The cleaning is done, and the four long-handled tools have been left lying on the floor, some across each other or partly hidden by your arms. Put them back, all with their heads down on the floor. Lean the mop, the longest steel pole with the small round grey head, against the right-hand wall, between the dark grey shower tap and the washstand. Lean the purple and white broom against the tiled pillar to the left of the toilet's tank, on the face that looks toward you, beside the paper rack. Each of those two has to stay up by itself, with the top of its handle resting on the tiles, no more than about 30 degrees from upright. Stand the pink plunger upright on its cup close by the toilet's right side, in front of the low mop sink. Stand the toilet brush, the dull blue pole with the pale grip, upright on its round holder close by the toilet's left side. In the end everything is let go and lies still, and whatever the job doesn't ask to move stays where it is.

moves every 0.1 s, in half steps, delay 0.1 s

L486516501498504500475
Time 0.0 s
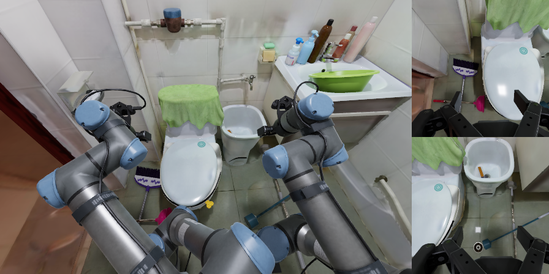C548 R567640381496588547600500508088 L424639371497588547600500508087

L472534503498510500475
L449560503496516498476
L439572504496520498492
L421590503494526495500
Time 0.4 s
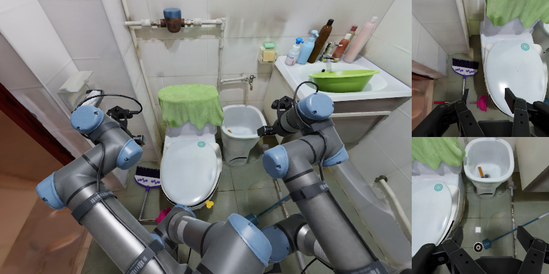C548 R567640381496588547600500508088 L418645371500589546600499501062

L413602502494530495500
L404612499495534493500
L402614495497534494500
L400614491499534494500
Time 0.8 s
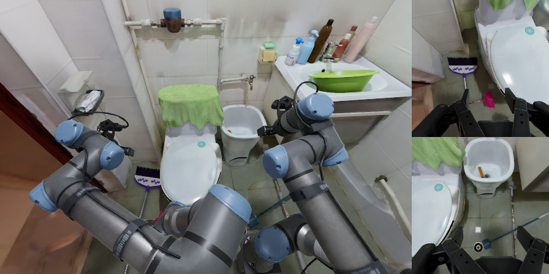C548 R567640381496588547600500508088 L402664371512590542598496482062

L401614489499534494500
L403616487499534494500
L403616485501534492500
L403616483503534494500
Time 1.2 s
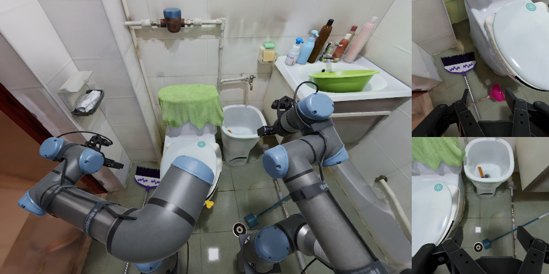C548 R567640381496588547600500508088 L385684369524590537592491462062

L403614481503534494500
L405616481503534494500
L406616479503534494500
L406618477505532494500
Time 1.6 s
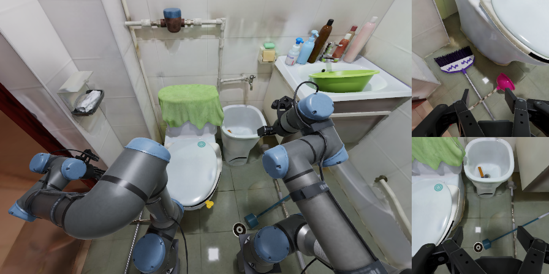C548 R567640381496588547600500508088 L368705366535588532581489443062

L406616475505532494500
L408618475505532494500
L410620475504534496500
L410622475506534497500
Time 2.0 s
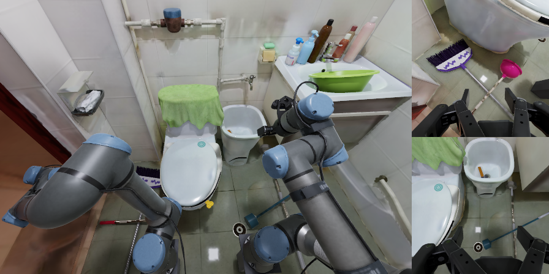C548 R567640381496588547600500508088 L352726362544586527568488427062

L410622473506534497500
L412622474507532495500
L416624472506532497500
L416626472506532497500
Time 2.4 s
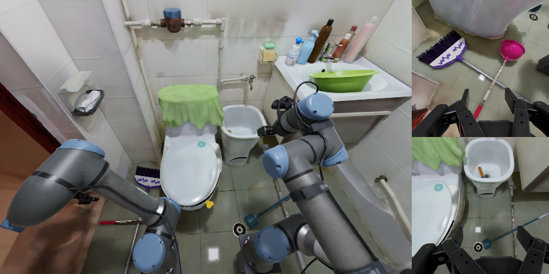C548 R567640381496588547600500508088 L336748357551584520551490414062

L418626472506534497500
L420628472506532497500
L424630473508532497500
L430634471508532497500
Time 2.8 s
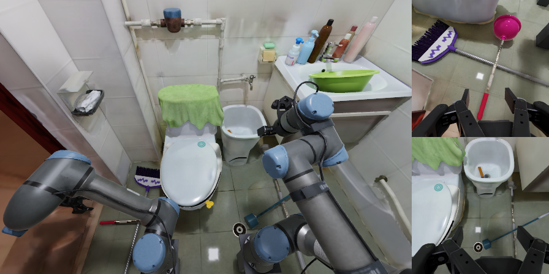C548 R567640381496588547600500508088 L321770352556582513532493406062

L434636474508532497500
L446638475506530497500
L456640476506528497500
L476628480506522497500
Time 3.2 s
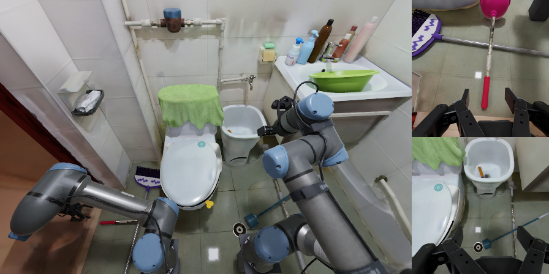C548 R567640381496588547600500508088 L310794348559581505513497401062

L492616483504518496500
L507590491502510498500
L513574495502508498500
L512540499
